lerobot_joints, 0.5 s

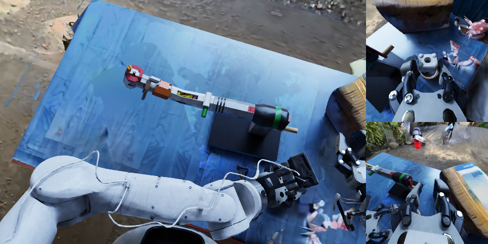R joints 11 13 -22 -127 -11 10 1, 457 -340 244, 93 27 -26, 27 -96 0, 30. L joints 25 -92 -1 -88 35 28 -29, 365 -273 130, 44 -75 -50, -87 -50 -1, 48. Camera 232 -15 857, 30 5 -95, 17 -98 0
{"right_j1.pos": 11.4, "right_j2.pos": 12.7, "right_j3.pos": -22.3, "right_j4.pos": -127.1, "right_j5.pos": -10.7, "right_j6.pos": 10.4, "right_j7.pos": 0.9, "right_grip.pos": 25, "left_j1.pos": 24.8, "left_j2.pos": -91.6, "left_j3.pos": -1.2, "left_j4.pos": -87.9, "left_j5.pos": 34.5, "left_j6.pos": 28.1, "left_j7.pos": -29.3, "left_grip.pos": 40}

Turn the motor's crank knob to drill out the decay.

{"right_j1.pos": 11.4, "right_j2.pos": 12.7, "right_j3.pos": -22.3, "right_j4.pos": -127.1, "right_j5.pos": -10.7, "right_j6.pos": 10.4, "right_j7.pos": 0.9, "right_grip.pos": 25, "left_j1.pos": 25.1, "left_j2.pos": -92.8, "left_j3.pos": -1.3, "left_j4.pos": -86.6, "left_j5.pos": 34.8, "left_j6.pos": 28.0, "left_j7.pos": -29.6, "left_grip.pos": 2}
